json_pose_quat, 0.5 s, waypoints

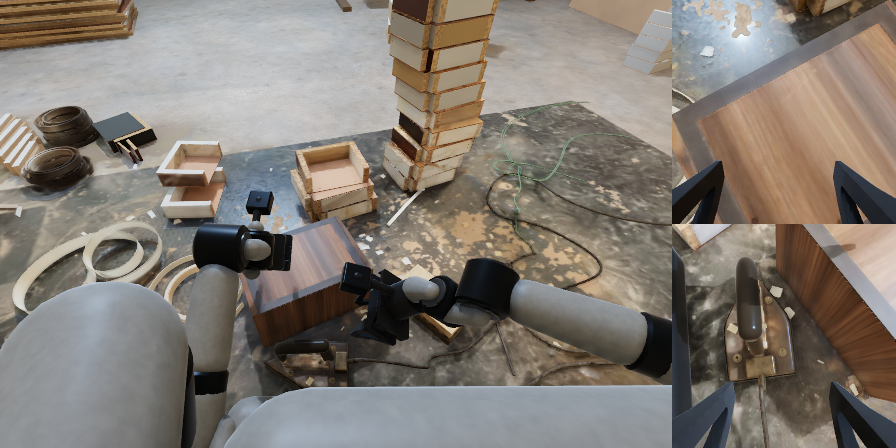R 357 22 193, 13 62 -77, 99 -17 4, 60. L 497 199 208, 61 -8 -79, -10 -99 2, 68. Base. Camera 65 61 740, 69 0 -72, 0 -100 -1
{"right": {"position": [0.357, 0.022, 0.193], "rotation": [0.203, -0.716, -0.612, -0.267], "gripper": 0.060}, "left": {"position": [0.497, 0.199, 0.208], "rotation": [0.025, 0.945, -0.046, 0.323], "gripper": 0.068}, "base": [0.000, 0.000, 0.000]}

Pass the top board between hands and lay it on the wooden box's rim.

{"right": {"position": [0.358, -0.019, 0.193], "rotation": [0.211, -0.741, -0.573, -0.279]}, "left": {"position": [0.509, 0.151, 0.208], "rotation": [0.039, 0.941, -0.107, 0.320], "gripper": 0.070}}
